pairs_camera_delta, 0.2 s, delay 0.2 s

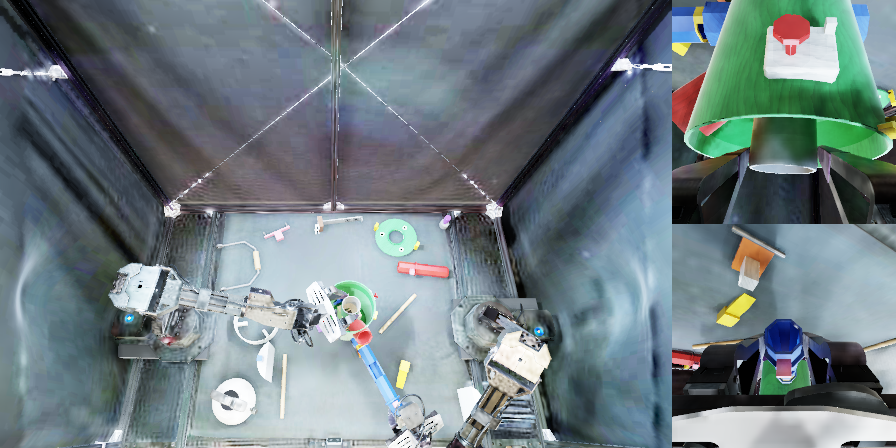R 166 502 1029, -33 -24 91, -89 40 -21, 34. L 38 221 1018, 63 7 77, -44 -79 43, 51. Camera 1228, 1 -45 -89

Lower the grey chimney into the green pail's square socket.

R: position x=+3 y=+4 z=-1 rotation rx=-0.6 ry=+0.1 rz=-0.4 grip=-34 | L: position x=-2 y=-14 z=+6 rotation rx=+1.4 ry=-1.1 rz=-0.6 grip=-41
